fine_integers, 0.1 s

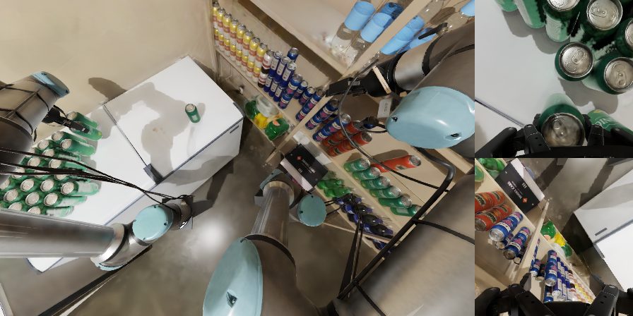R 370 -359 421, 46 0 -89, 0 100 0, 88. L 450 769 124, -1 0 -100, 39 92 0, 63. Camera 76 2 768, 27 -5 -96, -6 -100 3
37036,-35903,42088,3,26585,-2,8759,45041,76923,12350,-6190,-30727,42,6301

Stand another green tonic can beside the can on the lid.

37037,-35904,42089,3,26585,-2,8760,45212,76721,12972,-6200,-30750,7,2329
